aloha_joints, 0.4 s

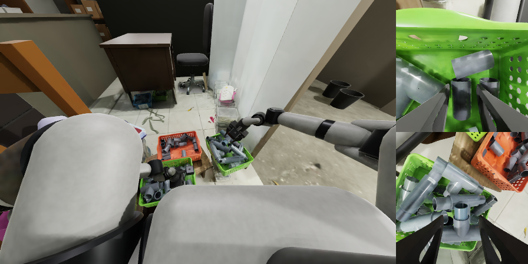R joints -43 53 -53 -95 -18 -25 -59, 485 -127 210, -1 42 -91, 67 68 31, 51. L joints -23 63 -71 -111 9 27 -25, 295 140 35, -1 -40 -92, -98 -19 9, 39. Torso joints 200. Base. Camera 64 60 700, 69 -1 -72, 0 -100 1
[-0.406, 1.098, -1.247, -1.946, 0.163, 0.464, -0.431, 0.43, -0.746, 0.924, -0.927, -1.656, -0.311, -0.441, -1.022, 0.56, 0.200, 0.000, 0.000, 0.000]

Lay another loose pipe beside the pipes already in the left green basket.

[-0.438, 1.151, -1.257, -2.001, 0.180, 0.464, -0.433, 0.44, -0.746, 0.924, -0.927, -1.656, -0.311, -0.441, -1.022, 0.57, 0.200, 0.000, 0.000, 0.000]
